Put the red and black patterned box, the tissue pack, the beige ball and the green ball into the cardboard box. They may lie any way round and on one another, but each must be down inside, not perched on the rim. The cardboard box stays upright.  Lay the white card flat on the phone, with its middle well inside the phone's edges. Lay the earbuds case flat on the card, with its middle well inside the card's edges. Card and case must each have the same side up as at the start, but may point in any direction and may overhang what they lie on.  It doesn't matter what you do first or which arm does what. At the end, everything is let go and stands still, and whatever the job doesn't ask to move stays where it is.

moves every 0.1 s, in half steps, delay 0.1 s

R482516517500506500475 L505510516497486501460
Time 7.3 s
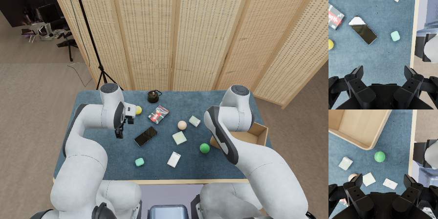C556 R570719365498600499497498400085e570634247 L445722367500600497499497400085e444633251

R461530534500510500475 L512518532495474502460
R455536541500512500478 L513522539495470502460
R441550550499516502493 L517530548492466502460
R437558557496518503500 L519536553490464501460
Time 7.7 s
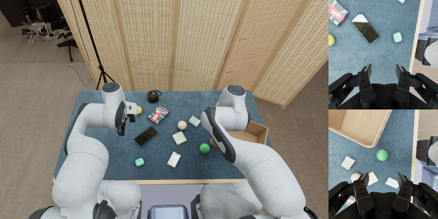C556 R566721368499600500494500400060e570633250 L446723369499600497509497400046e445632254

R433562564496520503500 L520538556488462501460
R432562568496520503500 L519538558488460501474
R430560571496520503500 L518536560488460501489
R428558570498520504500 L518536560490460501500
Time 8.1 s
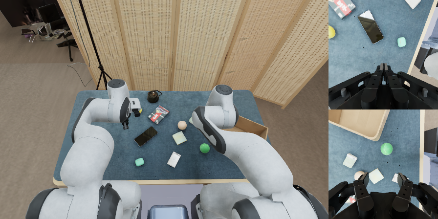C556 R557728375499600501486501401060e569629261 L449727375498600494527494404001e446629264

R428558570497520505500 L519536558491460500500
R429558568497522505500 L519536558491460500500
R429558568497522505500 L520536556489460499499
R429560568498522504500 L520536556489460499499
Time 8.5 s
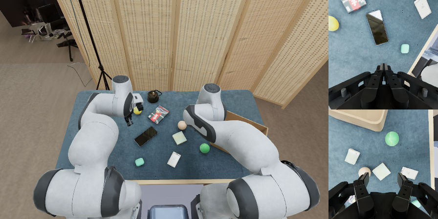C556 R548736384498600501477501403060e567626274 L451730381498599490545492411001e448626275

R426560569498520504500 L521536557491458500499
R427560567498520504500 L521538557491460500499
R429562568498520504500 L521538557491460500499
R431562569498520504500 L521538557491460500499
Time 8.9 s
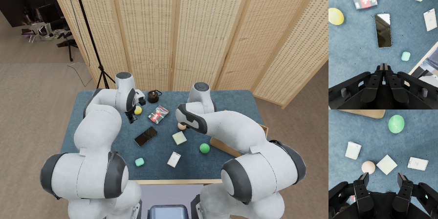C556 R539742391497600502469501405060e565626286 L453733387498599487559491420001e448626284

R432562570499520502500 L521538557492460498499
R434562571498520499500 L520538559492460498499
R434564571498518499500 L521538557490458497499
R433564573498518499500 L521538557490458497499
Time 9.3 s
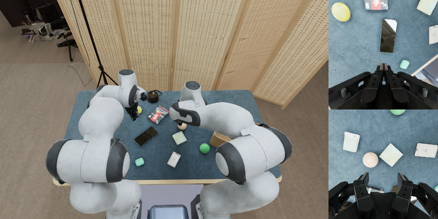C556 R528750401495600501459499409060e563628302 L456738394500599484575489435001e448626295

R433564573500518500500 L523538558489460499499
R433566573500518500500 L524538556489460499499
R434566571501518498500 L524538556489460499499
R434568571501518498500 L525538555489460499499
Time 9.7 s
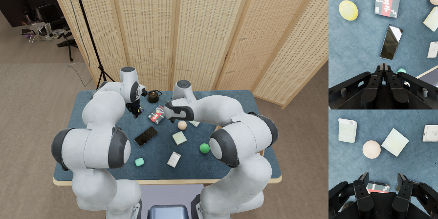C556 R519758409495600501451499413060e561633315 L458742401503598481586488451001e447628305

R436568572501520498500 L523536554489458499499
R439568571503518499500 L524536552489460499499
R450576564503518499500 L528538558489454499499
R459582555503518499500 L532542563488450498499
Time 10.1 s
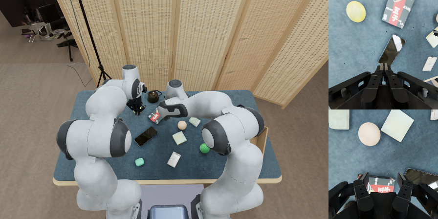C556 R509766417495600502443499418060e558639327 L460746408505598480594489469001e446631314

R475566541501514498500 L534546568487446500499
R489544528501508498500 L536550572485444499499
R498524521 L538552573484444500499
R502510517 L538552573484444500499
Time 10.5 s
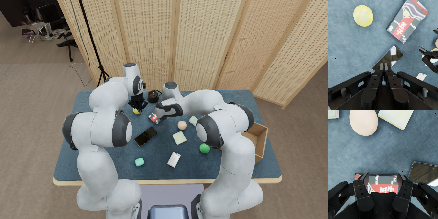C556 R505774421494600501439497421060e555645334 L463750417510597479599489495001e446635324

R502504513 L536550572484442500499
R503506511 L535550574484442500499
R502506508 L533548573486442501499
R502508505 L532550572486444501499
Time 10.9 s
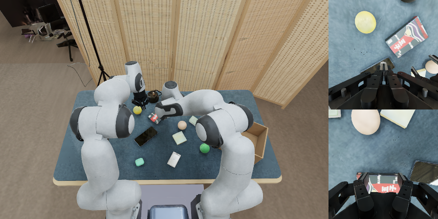C556 R505774423495600502438499421060e554646335 L468757426515596477597490524001e446642334

R498508504 L532550572486444501499
R499506502 L532550572486444501499
R497504501 L524540552488460501499
L522538548488464501499
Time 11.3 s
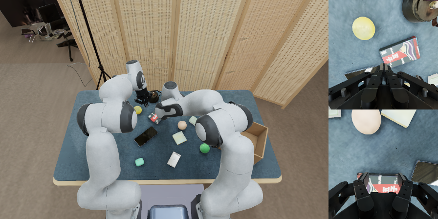C556 R505775423495600503438499422060e554646336 L471762436520596478586493550001e447649343

L520536543488466501499
L521532541489466499499
L517528532491474500499
L514530524491476500499
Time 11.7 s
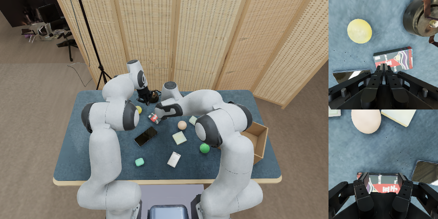C556 R505775423495600503438499422060e554646336 L473766442523595479577496564001e448654347

L513530518491478500499
L512528516493480501499
L510528515494480499499
L510528515494482499499
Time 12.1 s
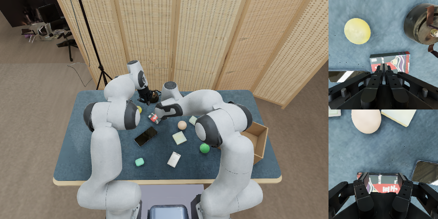C556 R505775423495600503438499422060e554646336 L474769444524595479570498571001e448657350

L510530515496482500499
L509530516496482500499
L510526515497486501499
L510520515498490499499
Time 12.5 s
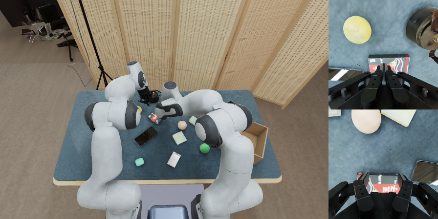C556 R505775423495600503438499422060e554646336 L475771444526594478565500576001e448658351

L508516514498494499499
L507514513
L508514511
L507514508
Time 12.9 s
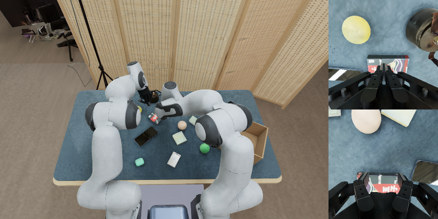C556 R505775423495600503438499422060e554646336 L475772445526594479564500577001e449659351

L507514508
L504510505
L503504504
hold
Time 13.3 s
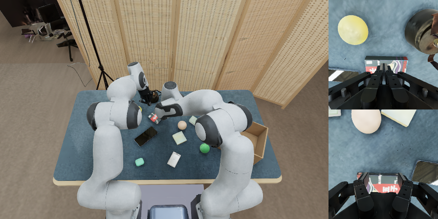C556 R505775423495600503438499422060e554646336 L476774446527594479563500578001e449661352

L498496499
L499496497
L498496495
L498496495
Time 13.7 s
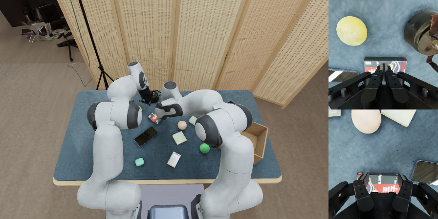C556 R505775423495600503438499422060e554646336 L476774447527594479563500578001e450661353

L498496495
L500496496
L500496496
L499496497
L499496497
L499496497
L499496497
L499496497
L499496497
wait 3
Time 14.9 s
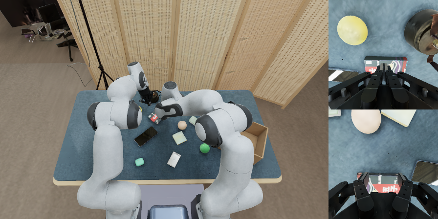C556 R505775423495600503438499422060e554646336 L476774446527594478563500578001e450661353

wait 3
R500504500 L499508497
R500512500 L499514497
R499518502 L499520497
R498522504 L501524498
R496526507 L500528500
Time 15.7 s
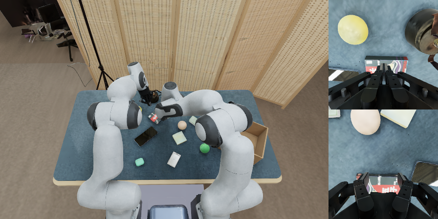C556 R505776422495600502438499422060e554646336 L476774446527594478563501578001e450661353

R493530508 L500532504
R492534511502502501500 L501536507
R491532513 L501532510
R490534515 L502536513504502500499
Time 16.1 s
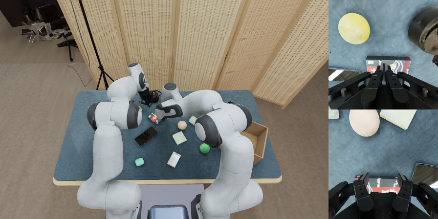C556 R505777422496600502438499422060e554647336 L476775444527594477563502578001e450661353

R490534515 L501538514
R489536517 L501540514504502500499
R489536517 L503542515505502498499
R489538517 L503542515505504498499
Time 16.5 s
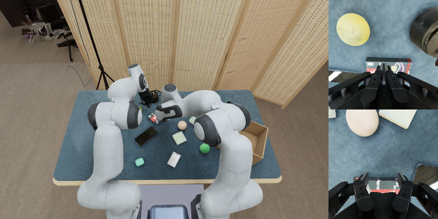C556 R505780421496600502437499422060e553648337 L476778444526594477562502578001e450662353

R488538518 L503542515505504498499
R488538518 L503542515505504498499
R487532520 L505536516505504498499
R489532521 L506536515505504498499
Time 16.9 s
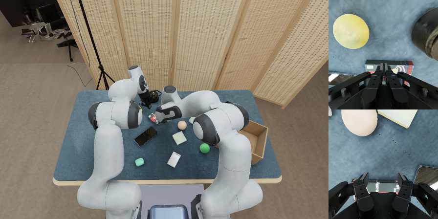C556 R505783421496600502437499422060e553649338 L476781444526594477563502578001e450664354

R488532523 L506536515505504498499
R487534525 L508538515505502498499
R487536525 L508542514505502498499
R487534525 L508538514505504498499
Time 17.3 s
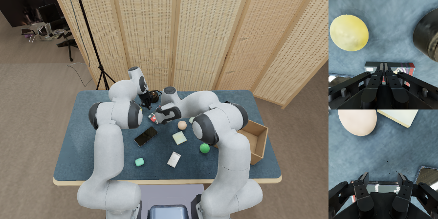C556 R505785421496600502438499422060e552650339 L476783444527594477563502578001e450665355

R487534525 L508538514504504500499
R487534525 L508538514504504500499
R488532523 L509534516507504499499
R488528523 L507536517507504499499
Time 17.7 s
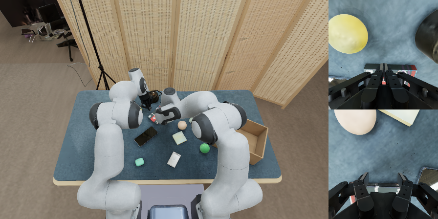C556 R505787421496600502438499422060e552651340 L476785443526593476563502578001e450666356

R488526523 L507536517507504499499
R488522523 L506536515
R488520523 L508536515
R488518523 L508534515
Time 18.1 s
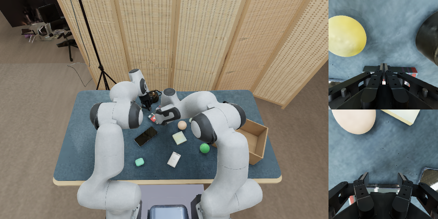C556 R505788421496600502438499422060e552652341 L476787444526594477563502578001e450667356

R488518523 L508532515
R490518519 L508532515
R492516514 L508532515
R498510508 L508532515
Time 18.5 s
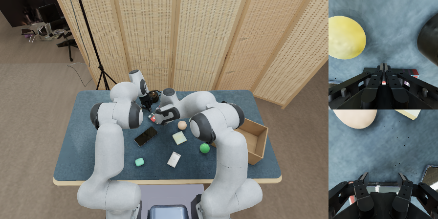C556 R504790423496600503437499422060e551654342 L476789444526594477563502578001e450667356

L509532516
R501496498 L509532516
R502492496 L509532516
R502492496 L509534516
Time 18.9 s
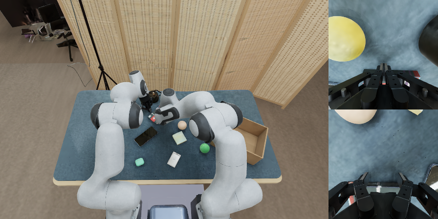C556 R503792425495600503437499422060e551656344 L476790443526594477563502578001e450668357

R502492496 L508534518
R503492495 L508534518
R503492495 L508532518
R503492495 L508530518
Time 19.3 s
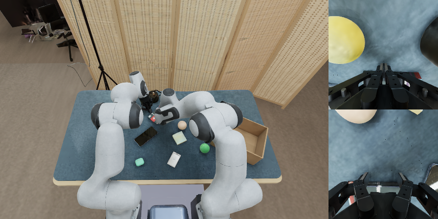C556 R503791425495600503437499422060e551656344 L476791443526594477563502578001e450668357

R500500500 L500500500500500500499
R500500500
hold
hold
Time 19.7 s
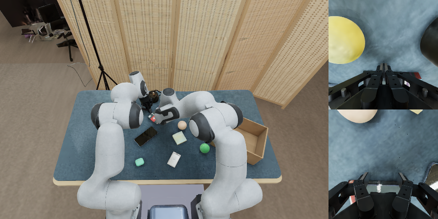C556 R503791425495600503437500422060e551655344 L476791443526594477563502578001e450668357

hold
hold
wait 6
R502502496 L504498509503502499499
R504500493 L508494518505504498499
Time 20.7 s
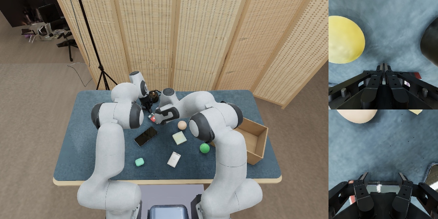C556 R503791425495600503437499422060e551655344 L476791443526594477563502578001e450668357

R502500496 L509494516505504498499
R499500497 L510496515
R498500499 L511498508
R496500500 L514500503
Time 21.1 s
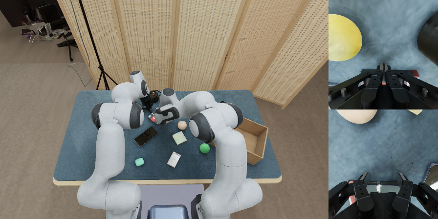C556 R503791425495600503437499422060e551655344 L477791444526594477564501577001e451668357

R495500502 L514502499
R493500505 L516502495
R493500508 L515502492
R493500510 L517502489
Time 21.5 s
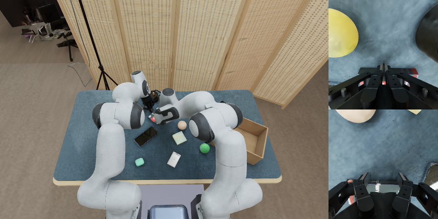C556 R502791425495600503438499422060e550655343 L479790443526594477564501577001e452668357

R493502510 L519504485
R489502512 L521504482
R486502513 L525504479
R482502516 L529504477
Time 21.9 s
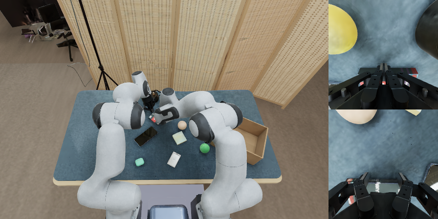C556 R503791424496600502437499422060e550655343 L480790443526594478564500577001e452667356

R479502518 L532504474
R476502519 L536504472
R475502521 L533504472
R474502522 L537504470
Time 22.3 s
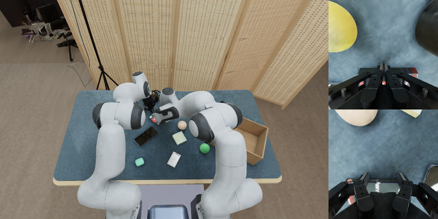C556 R504791424497600501437499422060e550655343 L480790442525595480564499577001e453666356

R474502522504502505500 L541504466
R472502521504502505500 L541504466
R471502523504502505500 L540504467
R471500523506502506500 L540504467
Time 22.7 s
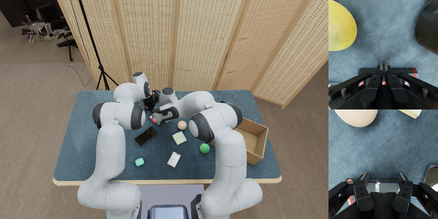C556 R504791424497600500437499422060e550655343 L481790442525595481564499577001e453665355

R471500523506500506500 L539504466495498497499
R471500523506500506500 L539504466495498497499
R471500523506500506500 L539504466495498497499
R471500523506500506500 L539504466495498497499
R471500523506500506500 L539504466495498497499
R471500523506500506500 L539504466495498497499
R471502523506500506500 L538500468493498496499
R471502525506500506500 L537498470493498496499
R471504525505500503500 L538490468492498493499
R471504523 L538484468490498493499
R471506523 L541474466489500492499
R472508521504500502500 L542466464486500488499
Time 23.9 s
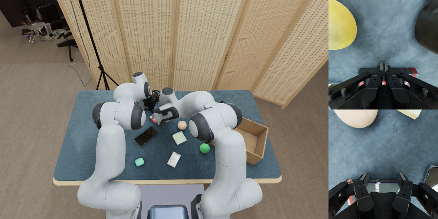C556 R504791424498600500437499423060e550655343 L481790442525595481564499577001e453665355

R474508522 L543462462484500487499
R474508522504500502500 L546462461485500485499
R471506523 L546464461485502485499
R471506523504500502500 L548468462485502485499
